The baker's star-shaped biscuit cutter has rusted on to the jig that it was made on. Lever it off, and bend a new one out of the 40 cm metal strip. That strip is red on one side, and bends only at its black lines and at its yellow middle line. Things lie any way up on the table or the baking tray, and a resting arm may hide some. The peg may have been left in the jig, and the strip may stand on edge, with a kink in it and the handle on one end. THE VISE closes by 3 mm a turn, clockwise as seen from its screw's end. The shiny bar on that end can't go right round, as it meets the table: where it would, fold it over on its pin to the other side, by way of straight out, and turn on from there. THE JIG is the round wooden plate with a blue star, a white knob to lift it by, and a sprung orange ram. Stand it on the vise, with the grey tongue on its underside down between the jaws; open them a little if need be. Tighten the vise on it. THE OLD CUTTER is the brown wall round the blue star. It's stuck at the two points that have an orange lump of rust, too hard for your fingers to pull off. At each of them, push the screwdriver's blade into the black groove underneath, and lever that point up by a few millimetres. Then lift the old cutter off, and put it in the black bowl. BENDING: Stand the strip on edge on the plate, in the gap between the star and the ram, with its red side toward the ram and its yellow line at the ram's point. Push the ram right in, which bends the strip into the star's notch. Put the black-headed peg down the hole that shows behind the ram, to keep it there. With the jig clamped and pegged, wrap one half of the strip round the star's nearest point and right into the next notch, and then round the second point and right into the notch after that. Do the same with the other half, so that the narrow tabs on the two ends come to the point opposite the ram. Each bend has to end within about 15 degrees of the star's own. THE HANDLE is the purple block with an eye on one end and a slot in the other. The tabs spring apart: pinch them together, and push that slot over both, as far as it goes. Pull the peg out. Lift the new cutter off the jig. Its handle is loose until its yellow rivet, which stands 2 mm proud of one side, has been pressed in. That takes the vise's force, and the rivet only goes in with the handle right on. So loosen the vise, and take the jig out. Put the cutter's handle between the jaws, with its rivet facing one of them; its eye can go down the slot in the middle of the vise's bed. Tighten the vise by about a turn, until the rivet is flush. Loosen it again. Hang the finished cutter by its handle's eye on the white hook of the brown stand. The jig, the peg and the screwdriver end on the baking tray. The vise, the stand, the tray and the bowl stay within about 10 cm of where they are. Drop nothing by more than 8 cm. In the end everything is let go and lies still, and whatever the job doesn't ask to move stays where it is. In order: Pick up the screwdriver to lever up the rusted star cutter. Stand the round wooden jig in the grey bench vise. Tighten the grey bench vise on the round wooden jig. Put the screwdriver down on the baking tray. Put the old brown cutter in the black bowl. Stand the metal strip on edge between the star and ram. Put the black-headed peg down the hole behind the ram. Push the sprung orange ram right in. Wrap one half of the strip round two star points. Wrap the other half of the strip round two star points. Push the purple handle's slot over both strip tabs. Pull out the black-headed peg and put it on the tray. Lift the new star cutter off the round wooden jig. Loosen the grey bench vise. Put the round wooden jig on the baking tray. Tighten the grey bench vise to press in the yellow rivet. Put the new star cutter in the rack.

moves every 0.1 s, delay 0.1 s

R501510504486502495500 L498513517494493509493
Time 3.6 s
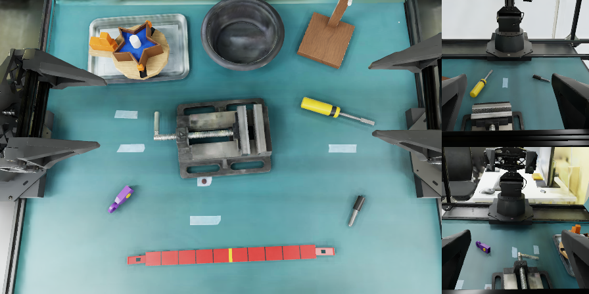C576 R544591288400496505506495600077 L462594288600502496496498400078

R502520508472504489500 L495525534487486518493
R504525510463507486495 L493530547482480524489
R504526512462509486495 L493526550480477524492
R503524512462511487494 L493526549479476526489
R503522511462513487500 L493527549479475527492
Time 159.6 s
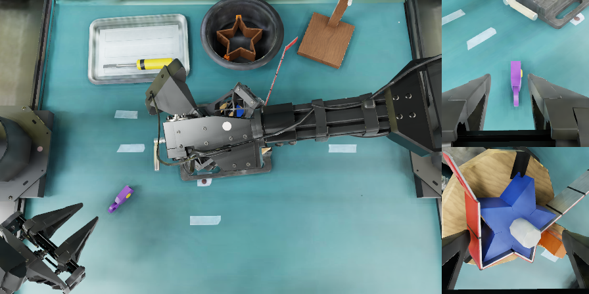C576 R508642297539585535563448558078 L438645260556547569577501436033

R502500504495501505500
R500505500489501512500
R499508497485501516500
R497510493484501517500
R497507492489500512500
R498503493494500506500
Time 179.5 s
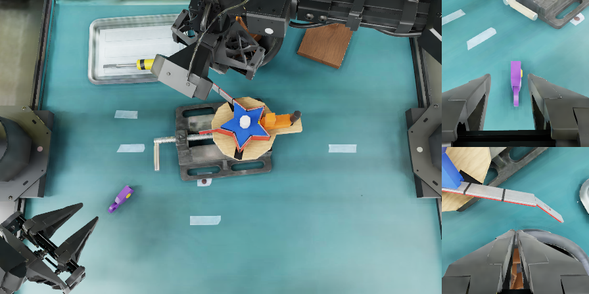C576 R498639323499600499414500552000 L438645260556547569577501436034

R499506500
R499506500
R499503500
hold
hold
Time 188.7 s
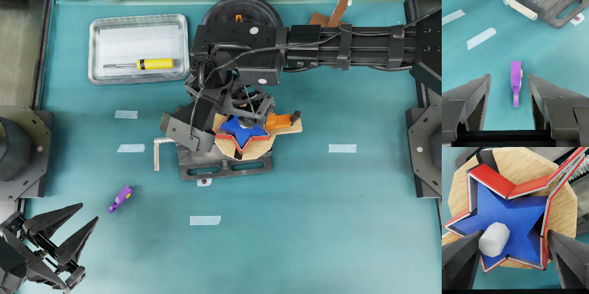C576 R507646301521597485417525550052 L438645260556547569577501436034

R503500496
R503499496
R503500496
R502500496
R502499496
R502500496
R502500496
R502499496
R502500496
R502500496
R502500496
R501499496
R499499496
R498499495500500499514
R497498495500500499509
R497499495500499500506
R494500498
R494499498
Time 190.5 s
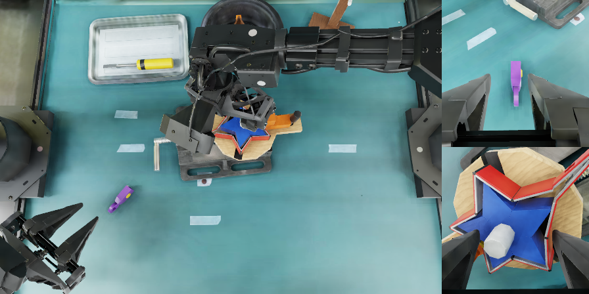C576 R507646300523596485418527550061 L438645260556547569577501436034

R494499498
R495500498
R495500498
R496500499
R497499500
R498500502
hold
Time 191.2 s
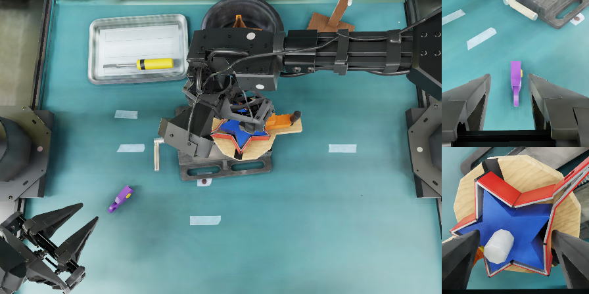C576 R506646299522596485417526549061 L438645260556547569577501436034

R499500502
hold
R502500501500500500488
R503500500500500500488
R503500500500501500482
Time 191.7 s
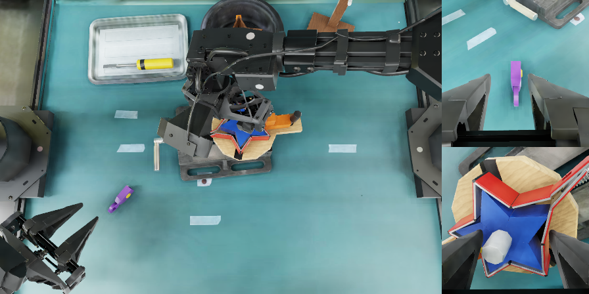C576 R506646299521597485417526549054 L438645260556547569577501436034

R505500500500501499486
R506500499500501499476
R506500499500500500478
R506501499500500499479
R506501500500500499481
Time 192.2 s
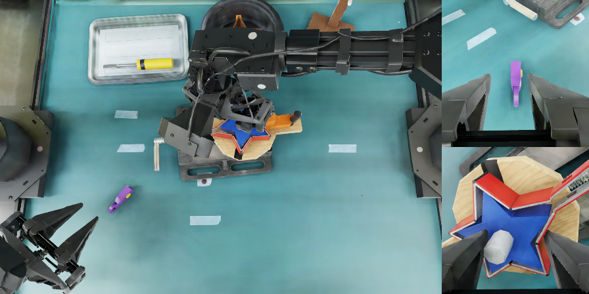C576 R506646299521597485417525550046 L438645260556547569577501436034

R506501500500500499481
R505501500500500499481
R505501500
R505501500
R505501500
R505501500
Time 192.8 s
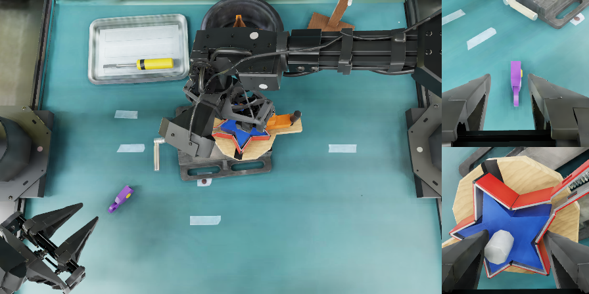C576 R506646299520597485417525550046 L438645260556547569577501436034

R505501500
R504501500
R504501500
R504501500
R504501500
R504501500
R504501501500500498505
R504500503
R503499504500500498514
R503499505500500498508
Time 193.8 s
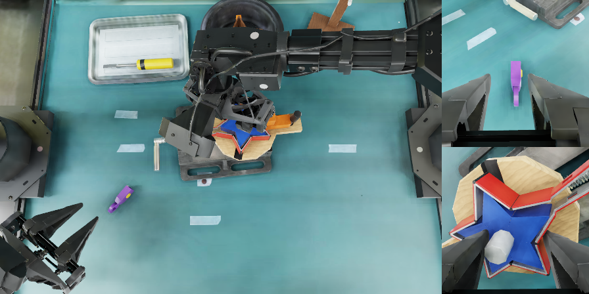C576 R507646299520597485417525550047 L438645260556547569577501436034

R502500505
R500500504
R499500505
R499500504
R499500504
R500500503
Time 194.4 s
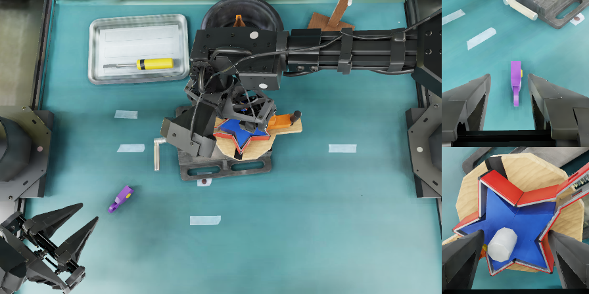C576 R507645299522596485417526549054 L438645260556547569577501436034

R500499503
hold
hold
R500500499500500501486
R502500498500500501486
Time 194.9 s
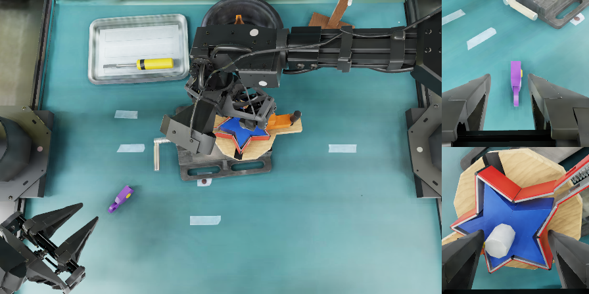C576 R507645300521597485417526550051 L438645260556547569577501436034

R503499497500500500479
R505499497500499500480
R505500497500499500480
R504500496500500500480
R504500498
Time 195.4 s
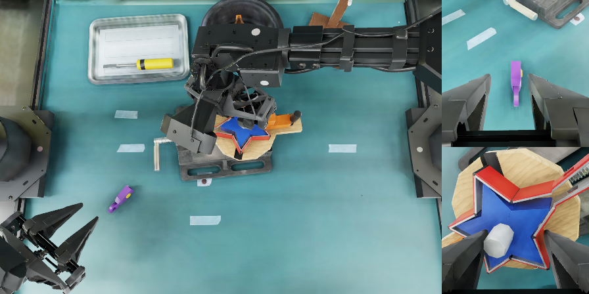C576 R507645300520597486417525550046 L438645260556547569577501436034

R504500497
R504500498
R504500498
R503500498
R503499498
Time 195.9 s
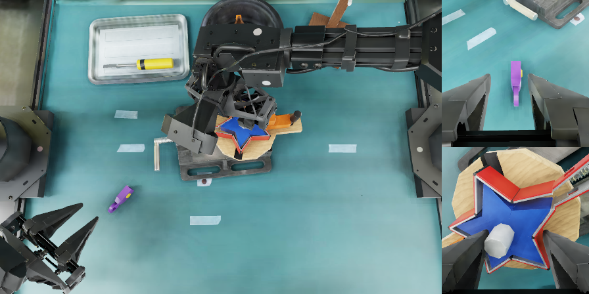C576 R507645300520597486417524550045 L438645260556547569577501436034

R503499498
R504500498
R504500498
R503499498
R503500498
R504500498
R503500499500500498508 L501514500
R502500499 L500529500
R501500499500500498514 L500535501
R500500500500500498514 L500534502
R496487502500500499508 L500526503
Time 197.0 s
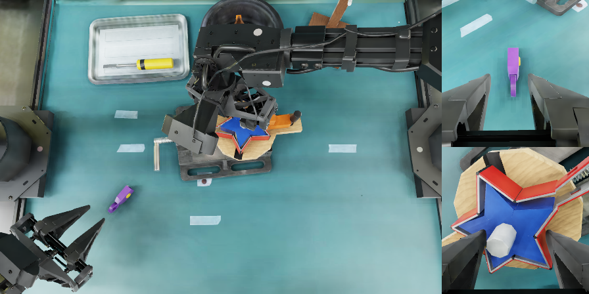C576 R508645300521597486417525549054 L439654260556547568577501436034

R491474503 L499518503
R490472502499508506500 L499509503
R492478501497516512500 L499504503
R493482500496524519500 L499502503
R495483500495529523500 L499501503
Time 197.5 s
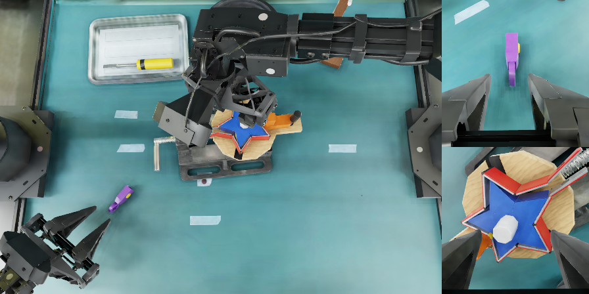C576 R506638300513597482421521558058 L439659260556547568577501436034

R496487498495532525500 L499501503
R496490497495534527500 L499501503
R497491496494535527500 L499501502
R496492497494536528500
R496493499495533525500
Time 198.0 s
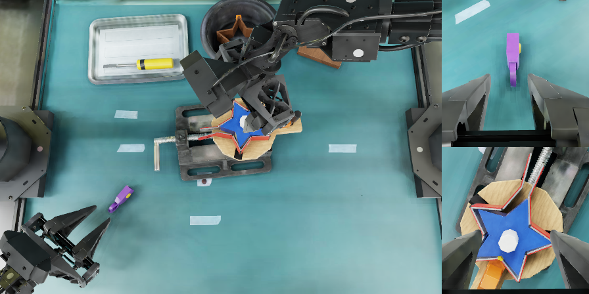C576 R505634299467592481456502590058 L439659260556547568577501436034

R497494498495529523500
R497496497496520517500
R497497495498513512500
R498499496499507506500
R498499497500503503500
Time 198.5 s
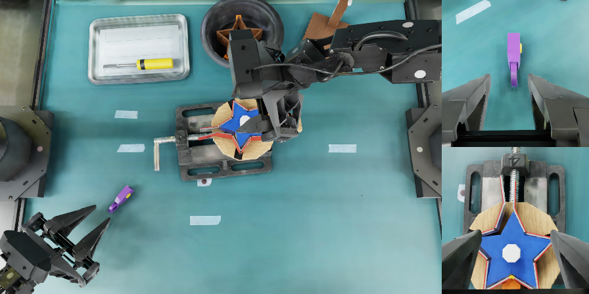C576 R505632299439579494490499599058 L439659260556547568577501436034

R497499498
R498500497
R498500497
R497499497
R498500498
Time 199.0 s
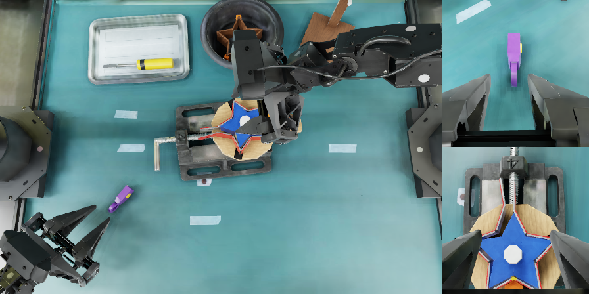C576 R505632299438578495491499600058 L439659260556547568577501436034

hold
hold
hold
hold
L509505507
L518510514
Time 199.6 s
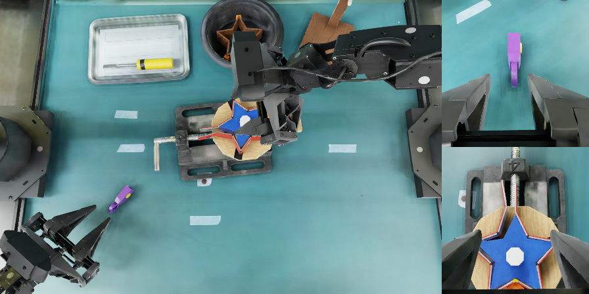C576 R505632298438578495491499600058 L439660260556547568577501436034

L519512518
L516511517
L510508511
L506506507
L503503503
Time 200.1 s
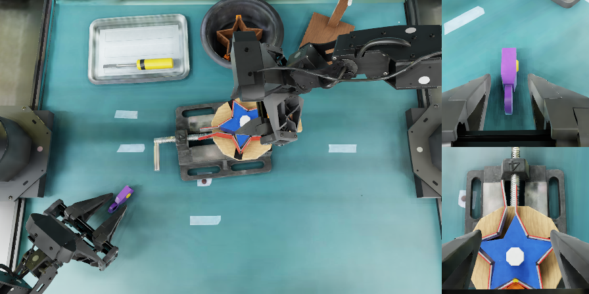C576 R505632298438578495491499600058 L446664267556547568577501436034

L501501502
hold
hold
hold
L501500500499500500466
L500500500499500500466
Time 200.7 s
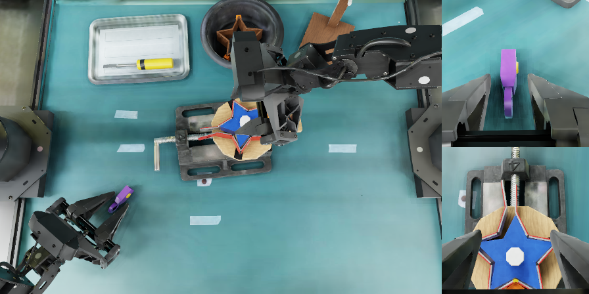C576 R505632298438578495491499600058 L446665267556547568577501436027

L501500500500500500480
L500499500500500500487
L500499499500500500487
L500500500500500500487
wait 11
R495512498 L501481501500502499490
R491524498 L502464502500504499490
R487529497 L510462509501518497490
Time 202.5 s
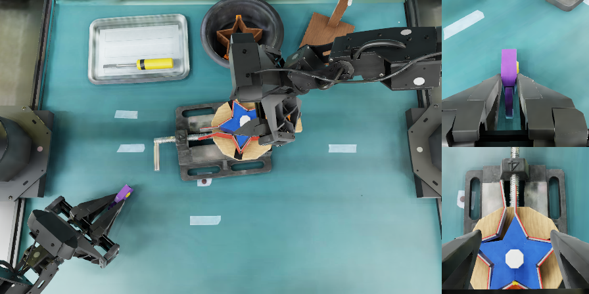C576 R503634298438578496492499600058 L446661267557547568576501435013

R487530496 L517470516502531495490
R488524497 L521480521500535495490
R487518498 L522485523496533496490
R489510498 L523486524494526497490
R490504499 L522487526494521497490
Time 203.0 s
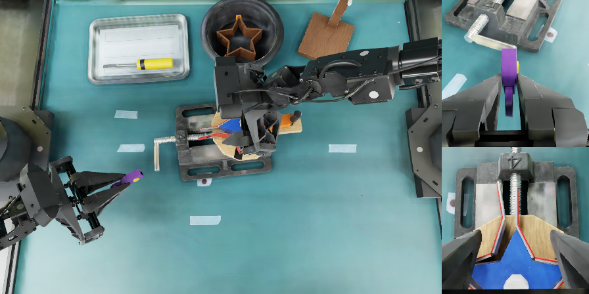C576 R499646297439579495492500600058 L454650276582544537543496410013

R493500499 L521488525495517497490
R496499499 L521487524497514497490
R497496500 L522488524501513499490
R497496500 L522488524504512500490
R497496500 L522489524508512501490
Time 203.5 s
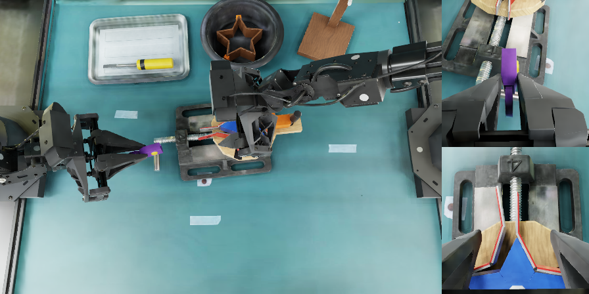C576 R497648297439579495492500600058 L464644288589542516522488403013

R497496500 L524488522511512502490
R499497500 L525495515509510501490
R499498500 L524502510506507500490
R499498500 L521511503503505500490
R499498500 L519513501
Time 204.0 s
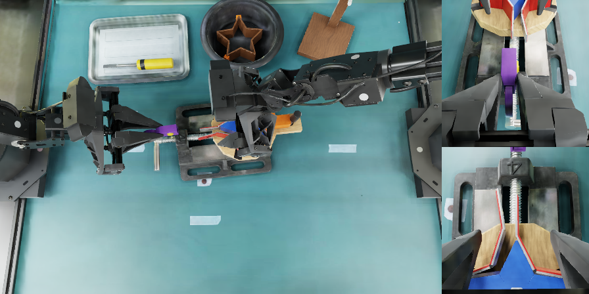C576 R497648297438578495492499600058 L472644296590544508510499400013

R499498499 L517509500
L514506500
L510502501
L508499501
L507498501
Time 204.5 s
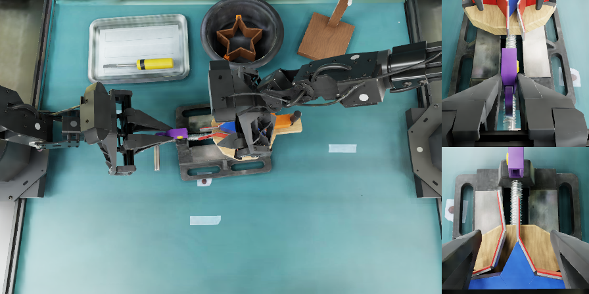C576 R497647297438578495491499600058 L475648295590544507507500400013

L507498500
L507498500
L507498500
L504499501
L502499501
hold
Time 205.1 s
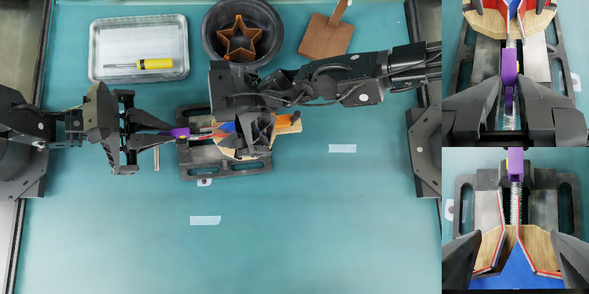C576 R497647297438578495492499600058 L477648295590543507508500400013

hold
hold
hold
R501500500499500500460
R501500500499500500460
R501500501500500500460
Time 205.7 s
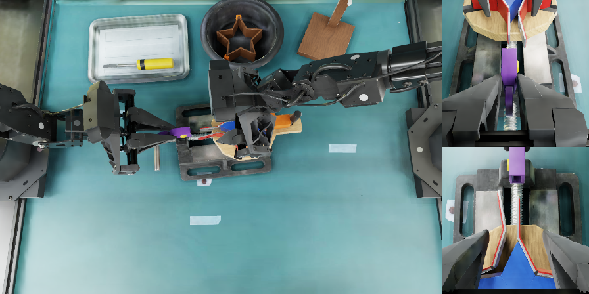C576 R497647297438578495492500600035 L477648296590543507508500400013

R501500502500501499475
R501500500500500499481
R501500500500500500481
R501500500500500500481
hold
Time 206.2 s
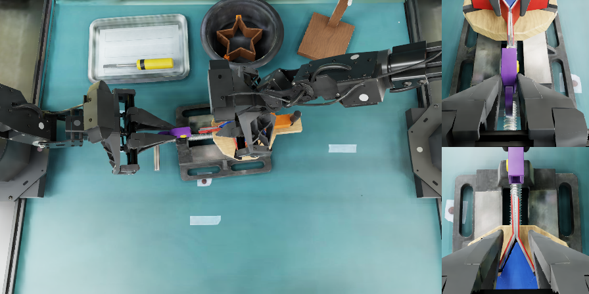C576 R496647297438578496492499600020 L477648296590543507508500400013

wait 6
L503499499
L506498499
L509496500501500501490
L509496500
L506497499
L504496498
